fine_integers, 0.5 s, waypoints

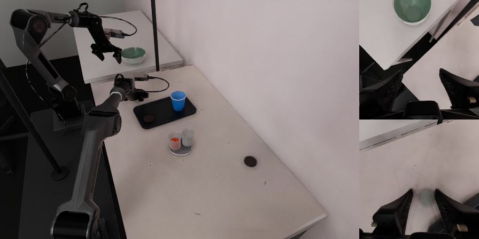R 292 294 14, 28 57 -77, 90 -44 0, 52. L 230 480 144, 21 24 -95, 76 -65 0, 94. Camera 142 -600 702, 29 67 -69, 92 -39 0
29224,29396,1435,-22599,-14025,-8079,5240,23042,47984,14360,-27075,-12404,-4393,9373

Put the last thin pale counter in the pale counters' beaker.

29552,29024,770,-22755,-13870,-7892,5254,23040,47979,14358,-27069,-12378,-4417,9380
